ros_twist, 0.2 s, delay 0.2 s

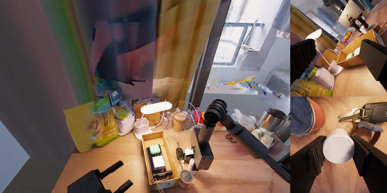R 473 -230 69, 0 0 -100, 100 -8 0, 38. L 374 77 173, 62 -79 5, -45 -40 -79, 72. Base. Camera 123 2 688, 82 -1 -57, 0 -100 0

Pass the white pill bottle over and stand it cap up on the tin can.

right_twist: {linear: {x: -0.022, y: 0.000, z: 0.047}, angular: {x: -0.01, y: 0.01, z: 0.02}}
right_gripper: {position: 0.033}
left_twist: {linear: {x: 0.025, y: -0.053, z: -0.011}, angular: {x: 0.09, y: -0.18, z: -0.18}}
left_gripper: {position: 0.072}
cmd_vel: {linear: {x: 0.000, y: 0.000}, angular: {z: 0.00}}
